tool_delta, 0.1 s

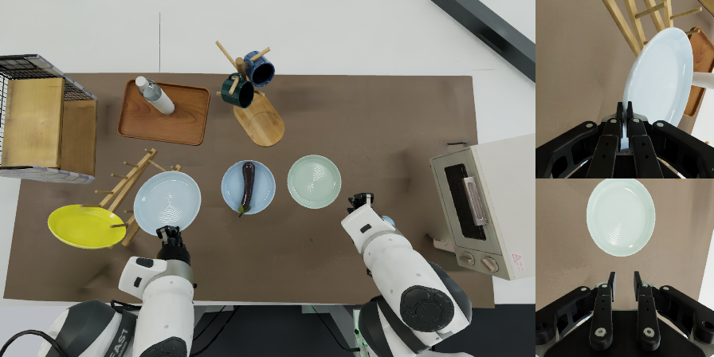R 226 669 5, 2 91 42, 5 -42 91, 27. L -243 669 -63, -27 85 45, -28 -52 81, 6. Camera 866, 0 99 12, 100 0 0

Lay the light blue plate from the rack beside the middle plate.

R500500500500500500501 L483483504486503489494
